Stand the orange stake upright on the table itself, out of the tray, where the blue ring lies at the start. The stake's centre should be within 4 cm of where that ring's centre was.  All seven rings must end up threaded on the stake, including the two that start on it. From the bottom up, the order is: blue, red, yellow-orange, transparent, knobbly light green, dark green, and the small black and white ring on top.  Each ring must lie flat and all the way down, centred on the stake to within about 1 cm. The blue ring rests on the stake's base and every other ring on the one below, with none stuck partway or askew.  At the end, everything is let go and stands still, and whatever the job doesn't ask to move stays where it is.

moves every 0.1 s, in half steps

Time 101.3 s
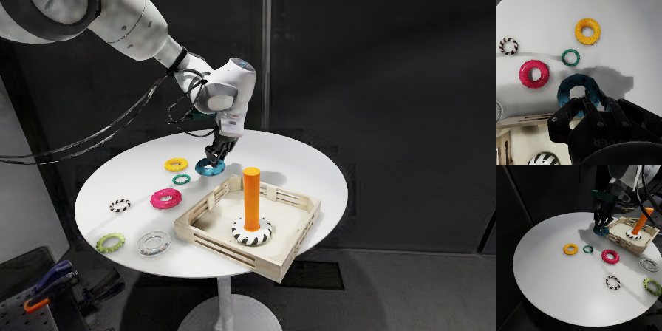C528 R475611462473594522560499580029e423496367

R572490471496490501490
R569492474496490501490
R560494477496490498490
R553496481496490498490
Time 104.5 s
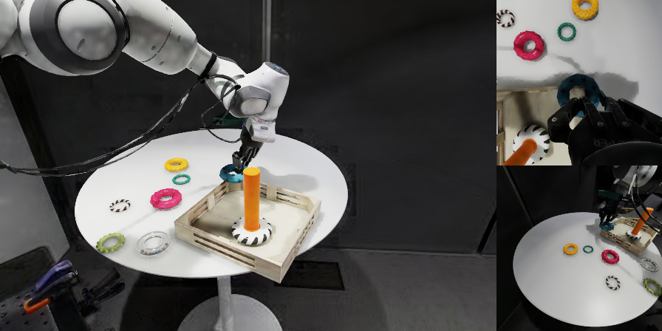C528 R493614455472594519556501583029e432506365

R503512500
R503510503
R503508503
R504506504
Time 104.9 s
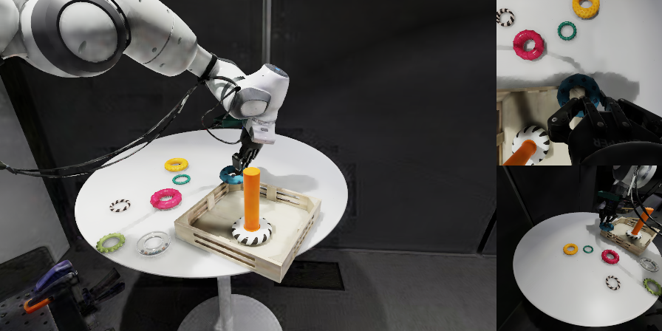C528 R493615455471594518556501583029e432507365

R504506504501502499514
R504506504501502499514
R504506502501502499525
R504506502501502499517
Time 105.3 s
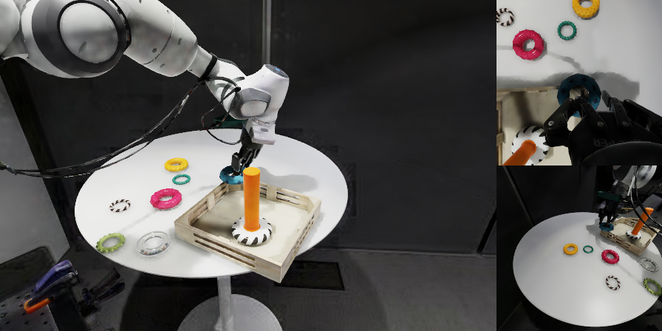C528 R493615455471594518556501583050e432507366

R506504503501502499507
R504504504
R503502503
hold
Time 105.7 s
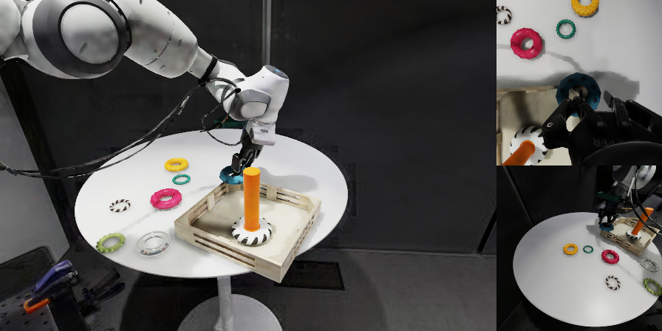C528 R494616455472594519557500582053e433507366

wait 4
R497494500
R494490497
R496484496
R497478491
R498466489
R501458486
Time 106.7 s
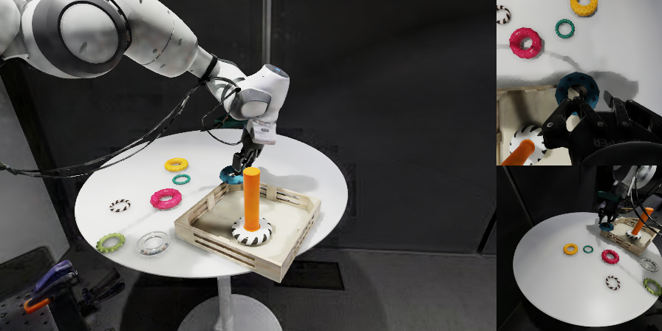C528 R495615456473594519557499582053e433507365

R502448485
R504442480
R491440476
R480438472
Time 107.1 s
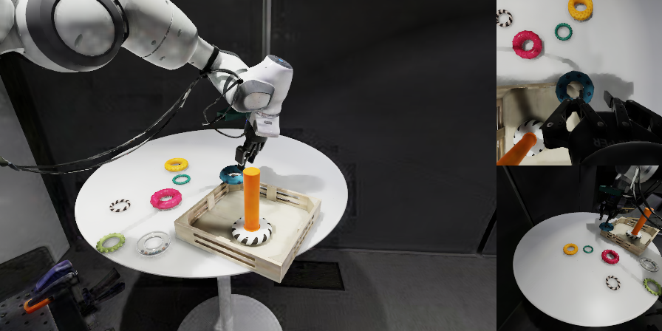C528 R497609456474594521558497582053e432504364

R446456474496498504500
R415474476496498504500
R406488478496498504500
R393498482
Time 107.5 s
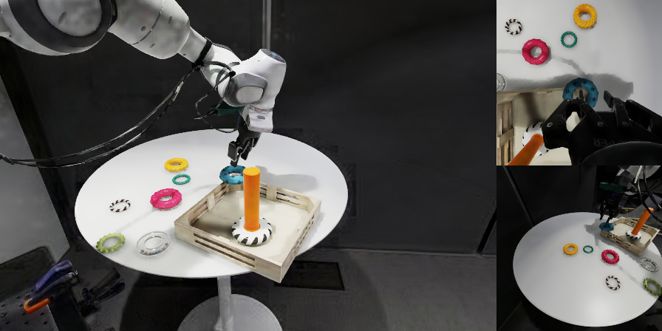C528 R490606455473594520557499582053e429498364

R387500482
R387500482
R385500476
R384502472
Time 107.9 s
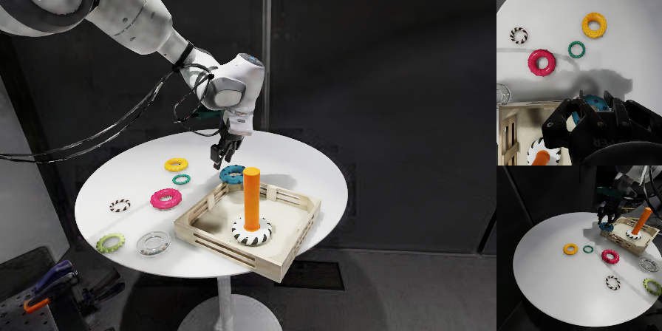C528 R477609455472594520555499583053e423492364

R389502469
R391506462
R391508457
R395508455
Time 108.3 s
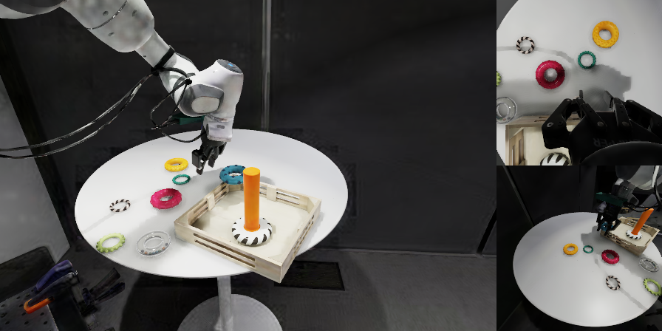C528 R463612453472594519556499583053e418486363

R405510451499504501517
R417510452499504501517
R428508452499504501513
R439504455
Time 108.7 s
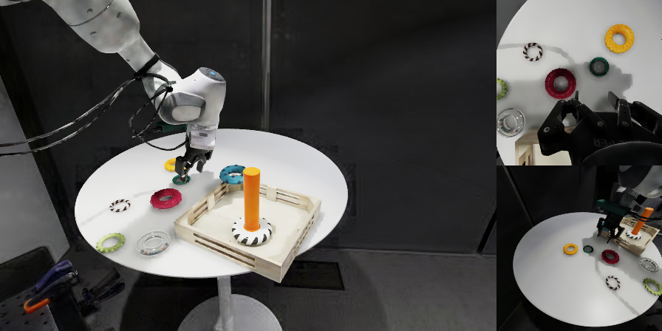C528 R453617449472594519557500582070e415483362

R450500461
R457496466
R464494470
R467494471
